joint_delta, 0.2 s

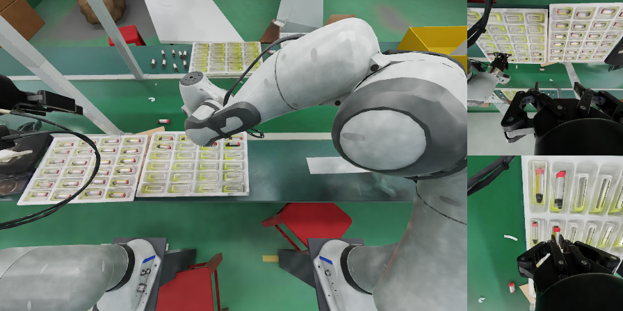R joints 27 40 22 -98 -20 134 -33, 465 121 50, -1 0 -100, -100 -4 1, 14. L joints 2 -62 9 -160 6 125 7, 348 424 393, 46 1 -89, -1 100 1, 88. Camera 63 -2 708, 45 2 -89, 0 -100 -2

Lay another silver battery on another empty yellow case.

R500503499499496503502486
